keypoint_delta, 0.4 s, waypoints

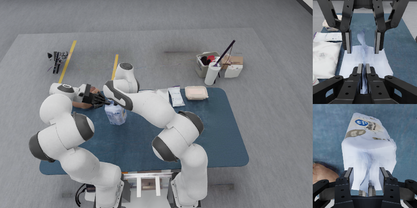R -262 930 650, -34 94 -2, 6 0 -100, 38. L -317 943 645, 87 49 5, 6 -1 -100, 4. Camera 1258, 1 83 56, 100 -1 0

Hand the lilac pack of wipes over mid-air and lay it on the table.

R502500501500499503501499494 L499501499499501505500500496
